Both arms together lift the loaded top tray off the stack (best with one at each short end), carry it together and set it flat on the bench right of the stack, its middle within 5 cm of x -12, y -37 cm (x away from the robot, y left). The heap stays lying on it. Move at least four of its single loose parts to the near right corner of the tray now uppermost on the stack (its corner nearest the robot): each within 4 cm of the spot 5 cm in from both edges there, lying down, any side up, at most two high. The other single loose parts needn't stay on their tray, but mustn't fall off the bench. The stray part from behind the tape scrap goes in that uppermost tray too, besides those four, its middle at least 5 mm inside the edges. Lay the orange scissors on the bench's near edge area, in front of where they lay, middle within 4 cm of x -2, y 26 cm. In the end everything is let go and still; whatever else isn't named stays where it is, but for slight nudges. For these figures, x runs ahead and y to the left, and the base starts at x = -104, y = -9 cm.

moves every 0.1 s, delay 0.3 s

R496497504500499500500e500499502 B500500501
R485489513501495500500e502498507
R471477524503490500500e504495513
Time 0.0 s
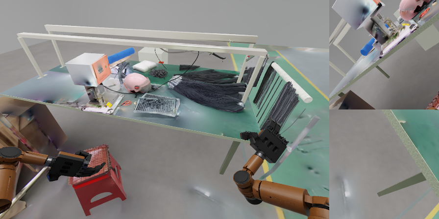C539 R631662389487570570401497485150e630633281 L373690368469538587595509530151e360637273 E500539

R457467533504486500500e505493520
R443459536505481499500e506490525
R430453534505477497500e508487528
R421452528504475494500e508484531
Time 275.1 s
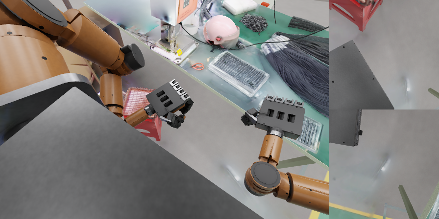C562 R609649318512599507409513461041e637612230 L524652326539591489539494592017e446613362 E535562

L490504508496497501500
L490504508496497500500
L490505507496497500500
L489505507496497501500
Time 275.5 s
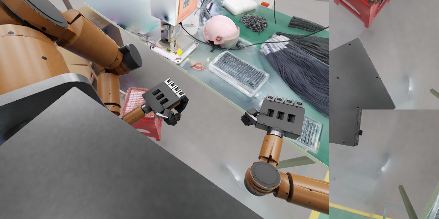C562 R609649318512599507409513461041e637612230 L519654329539591485535500594017e443614363 E535562

L489505508496497501500e485503504
L490505508496497501500e484504503
L489505508496497501500
L490504507496497501500
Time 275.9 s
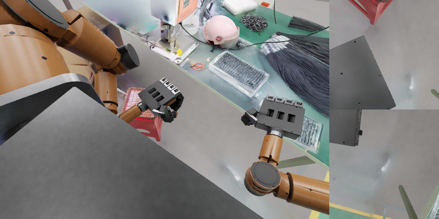C562 R609649318512599507409513461041e637612230 L515656333539590481530507595017e439615365 E535562

L490505507496497501500
L490505508496497500500
L489505508496496501500
L489505508496496501500
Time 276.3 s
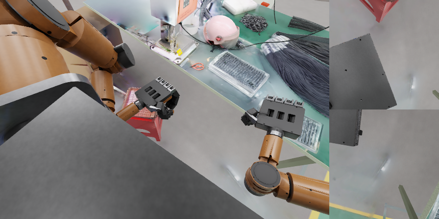C562 R609649318512599507409513461041e637612230 L511658336539589477526513596017e434616367 E535562

L490505507496497500500e486501504
L492504506497498501500e487501503
L491504506497497501500
L490505507496497501500
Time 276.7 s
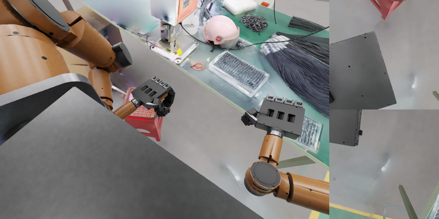C562 R609649318512599507409513461041e637612230 L506660339540588473521520596017e430616368 E535562

L489505507495497501500
L489505508496497501500
L489505508496497501500
L490505508496496500500
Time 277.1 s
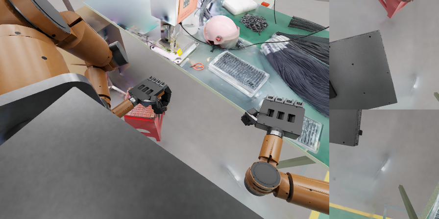C562 R609649318512599507409513461041e637612230 L502662342540586470516526595017e426616370 E535562

L492504506497497500500
L491504505497498501500
L490505506496497501500
L491504507496497501500
